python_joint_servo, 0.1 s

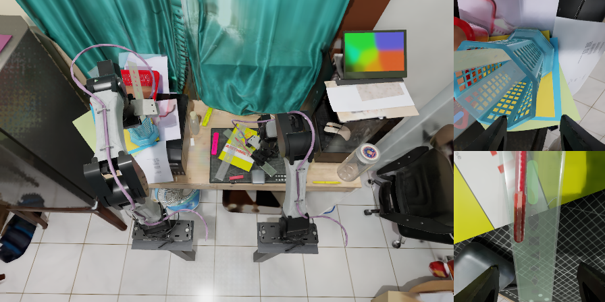R joints 9 128 65 -28 -1 -36, 338 -161 49, -2 1 -100, 72 -70 -2, 59. L joints 18 91 91 -74 1 89, 322 320 366, 27 7 -96, -91 -31 -28, 40. Camera -154 3 1081, 46 0 -89, 2 -100 1
right.servo_j([0.166, 2.239, 1.139, -0.493, -0.012, -0.634])
right.gripper.move(0.059)
left.servo_j([0.307, 1.588, 1.592, -1.294, 0.010, 1.548])
left.gripper.move(0.040)

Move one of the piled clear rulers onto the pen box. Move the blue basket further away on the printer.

right.servo_j([0.189, 2.204, 1.136, -0.497, -0.016, -0.618])
right.gripper.move(0.058)
left.servo_j([0.309, 1.608, 1.606, -1.303, 0.000, 1.589])
left.gripper.move(0.033)
